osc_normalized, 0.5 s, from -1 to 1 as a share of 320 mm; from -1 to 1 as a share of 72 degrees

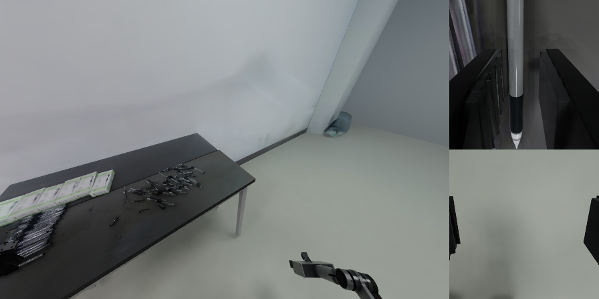R 531 -389 -291, 34 3 -94, -1 -100 -3, 72. L 459 725 28, -1 0 -100, -81 -59 1, 19. Base. Camera 331 0 588, 82 0 -57, 0 -100 -1

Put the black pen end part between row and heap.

[0.000, 0.001, 0.000, 0.000, 0.000, 0.000, -0.99, 0.218, -0.186, 0.108, 0.003, -0.011, 0.222, -0.12, 0.000, 0.000, 0.001]
